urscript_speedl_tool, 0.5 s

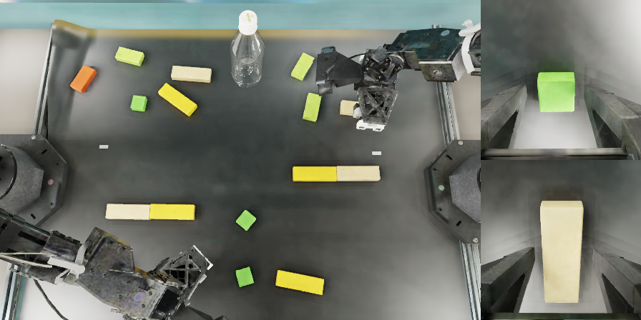R 246 685 308, -1 100 1, 13 -1 99, 42. L -120 683 -48, 1 100 -1, -71 1 -71, 43. Camera 704, -1 96 27, 100 1 0

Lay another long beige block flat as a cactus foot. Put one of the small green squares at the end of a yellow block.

speedl(in_tool([-0.001, 0.001, 0.001, 0.00, 0.00, 0.00]), a=5) # right
rq_move(123) # right
speedl(in_tool([0.000, 0.001, 0.000, 0.00, 0.00, 0.00]), a=5) # left
rq_move(123) # left
